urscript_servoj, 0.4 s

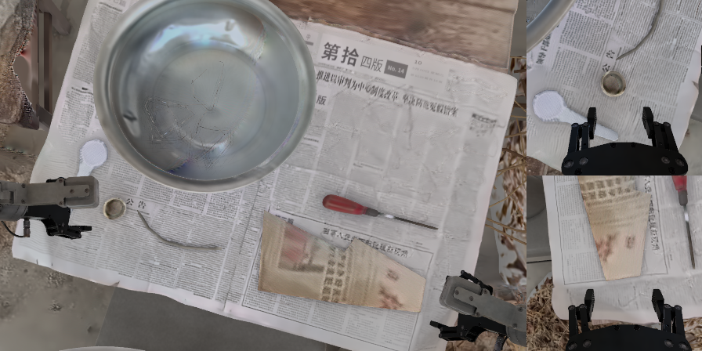R joints 32 79 -69 -86 23 -10 54, 301 -355 84, 3 52 -85, 100 -8 -1, 68. L joints -36 83 81 -115 -34 22 -25, 264 252 76, 16 -42 -89, -93 -37 0, 55. Camera 234 -70 1137, 16 5 -99, 31 -95 0
servoj([0.5644, 1.3776, -1.1987, -1.4957, 0.4095, -0.1718, 0.9467]) # right
rq_move(5) # right
servoj([-0.6234, 1.4507, 1.4089, -2.0077, -0.5972, 0.3883, -0.4406]) # left
rq_move(54) # left

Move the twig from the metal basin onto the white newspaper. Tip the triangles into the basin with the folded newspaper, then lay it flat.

servoj([0.5652, 1.3787, -1.1973, -1.4968, 0.4105, -0.1718, 0.9478]) # right
rq_move(0) # right
servoj([-0.6355, 1.5257, 1.3968, -2.0647, -0.6100, 0.3799, -0.4589]) # left
rq_move(50) # left
